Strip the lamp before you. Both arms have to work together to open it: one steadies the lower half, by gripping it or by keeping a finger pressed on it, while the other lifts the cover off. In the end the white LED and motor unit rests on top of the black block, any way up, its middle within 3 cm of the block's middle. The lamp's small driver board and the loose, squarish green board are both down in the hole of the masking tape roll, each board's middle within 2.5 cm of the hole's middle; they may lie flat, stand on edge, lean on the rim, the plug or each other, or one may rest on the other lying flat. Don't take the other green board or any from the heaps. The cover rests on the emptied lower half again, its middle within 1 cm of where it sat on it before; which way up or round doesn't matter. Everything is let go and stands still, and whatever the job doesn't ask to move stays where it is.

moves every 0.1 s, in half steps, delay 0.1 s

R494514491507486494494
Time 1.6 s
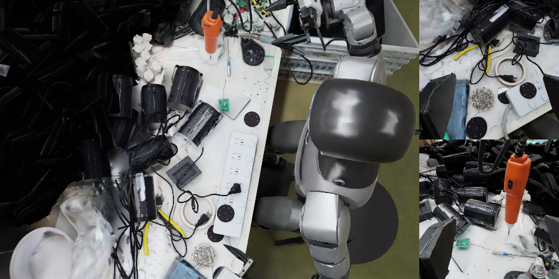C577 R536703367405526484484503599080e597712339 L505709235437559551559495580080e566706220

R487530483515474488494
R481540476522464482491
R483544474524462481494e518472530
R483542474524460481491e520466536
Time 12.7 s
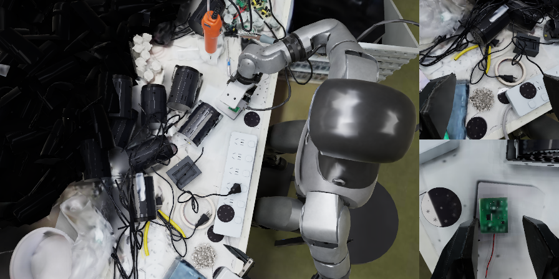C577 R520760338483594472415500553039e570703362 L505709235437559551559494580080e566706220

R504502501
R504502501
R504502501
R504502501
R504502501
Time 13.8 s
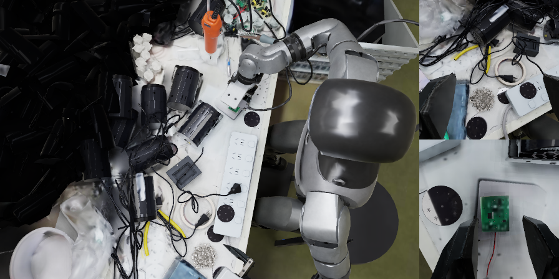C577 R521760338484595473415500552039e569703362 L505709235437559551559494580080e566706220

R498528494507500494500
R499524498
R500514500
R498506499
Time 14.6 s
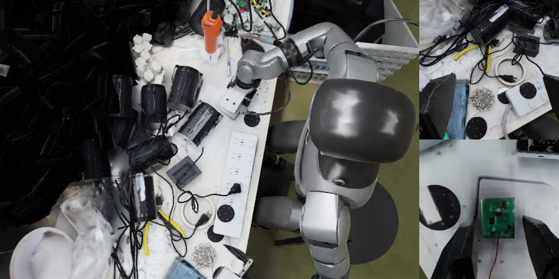C577 R521764338486596476415501552031e568704360 L505709235437559551559494580080e566706220

R497500497498500501484
R499500498500500500485
R499500498500500500485
R500492500
R500482500
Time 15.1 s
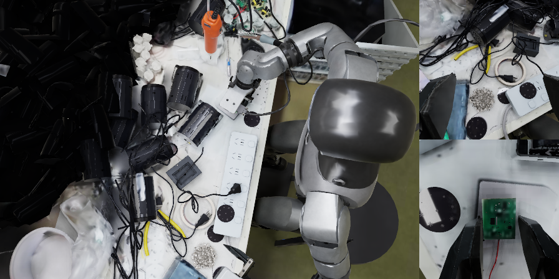C577 R521764338486596476415501552031e568704361 L505709235437559551559494580080e566706220

R499464498499500502490
R498448499495500503490
R496436493491500504490
R499430488489500505490
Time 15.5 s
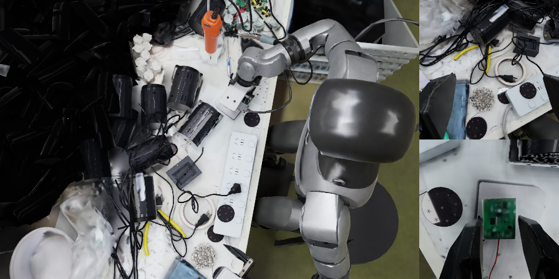C577 R520757337484595474415500552031e569702362 L505709235437559551559494580080e566706220

R497424480487500506490
R495418474486500508490
R494416469484502508490
R491412467482500511490
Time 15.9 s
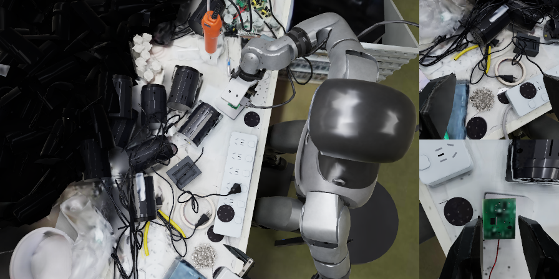C577 R520744333480592466415500552031e569699364 L505709235437559551559494580080e566706220

R494440479489500507490
R498470492
R501492502
R501496502
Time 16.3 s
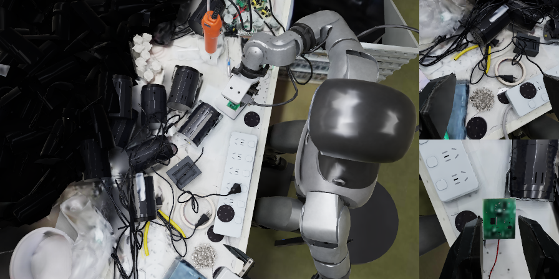C577 R519737330477589462415500552031e568698365 L505709235437559551559494580080e566706220

R501496502
hold
hold
hold
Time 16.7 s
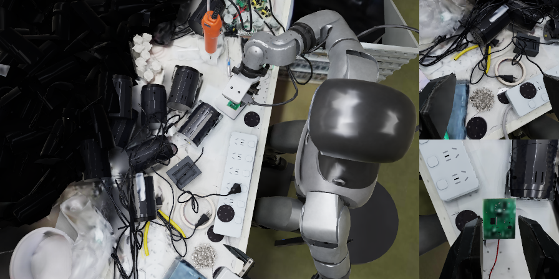C577 R519737331477590462415500552031e568698365 L505709235437559551559494580080e566706220

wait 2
R497502497498500501490e499502498
R494506485494498500490e493506496
R487512466487496499490e483510492
R481518443481492499490e474516486
R477522421475490498490e464520481
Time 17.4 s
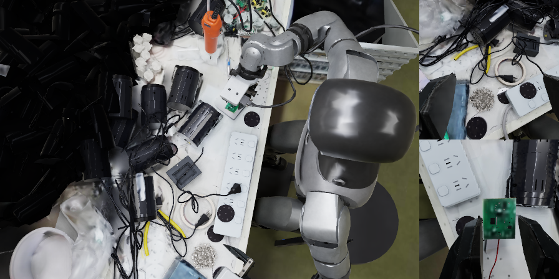C577 R517737326477587456414503551031e565700364 L505709235437559551559494580080e566706220

R476524403470488497490e457522476
R478522386468488496490e449520470
R481520373467488494490e443518463
R485516363467488492490e437514459
